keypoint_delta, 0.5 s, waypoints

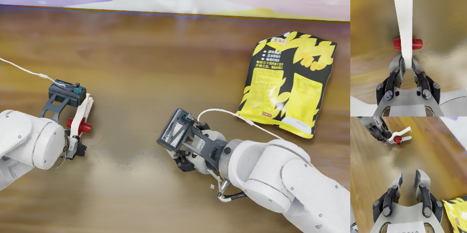R -7 946 248, -71 58 41, 50 0 87, 29. L -215 1031 256, 10 97 20, 95 -4 -30, 16. Camera 1055, 0 96 30, 100 0 0

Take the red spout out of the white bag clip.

R500500500498500496502500504 L498501505465503507495501487
